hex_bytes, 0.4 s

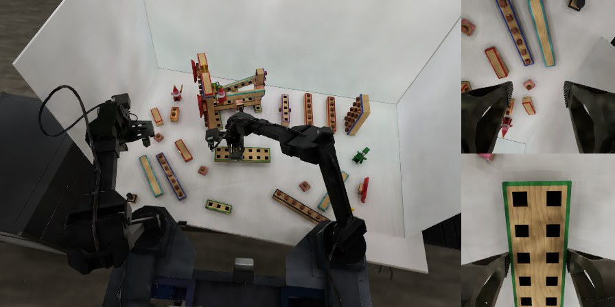R 26 954 550, -2 100 -1, 3 1 100, 63. L -290 736 449, -3 99 16, -98 1 -22, 55. Camera 996, 1 87 50, 100 -1 0

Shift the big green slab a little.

7DA7F28787FD7D67D5A9E80080080080080080030A
